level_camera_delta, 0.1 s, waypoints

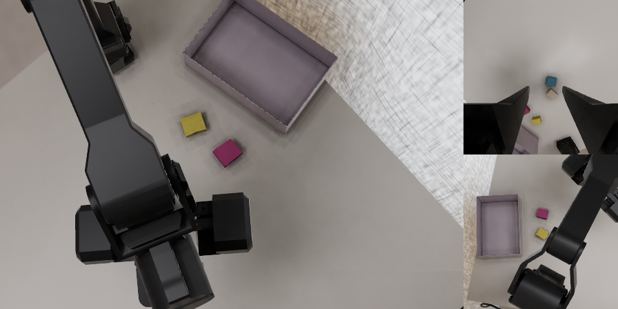R -68 889 42, 7 99 -14, -100 6 -7, 54. Camera 1002, 0 99 16, 100 0 0

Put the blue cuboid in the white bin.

R486542505517511504501
